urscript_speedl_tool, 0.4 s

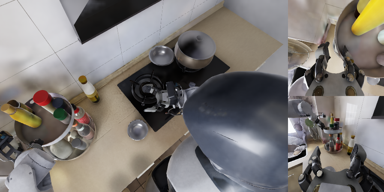R -3 647 300, -98 -19 -8, -8 0 100, 101. L -451 678 104, -58 72 37, 54 0 84, 39. Camera 980, 0 90 43, 100 0 0

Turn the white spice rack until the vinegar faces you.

speedl(in_tool([0.000, 0.000, 0.000, 0.00, 0.00, 0.00]), a=5) # right
rq_move(44) # right
speedl(in_tool([0.033, -0.010, 0.029, -0.25, 0.00, 0.26]), a=5) # left
rq_move(255) # left
